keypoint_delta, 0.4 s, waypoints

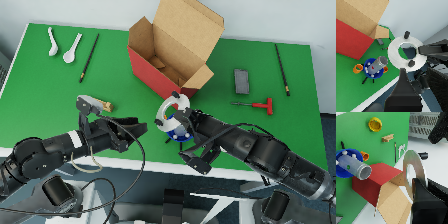R 35 553 213, -66 51 55, -54 -83 13, 10. L -67 553 192, 82 36 44, 56 -61 -55, 37. Camera 861, 0 93 38, 100 0 0

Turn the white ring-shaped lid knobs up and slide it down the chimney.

R497501502494490502505506499 L539512511496506503501503495
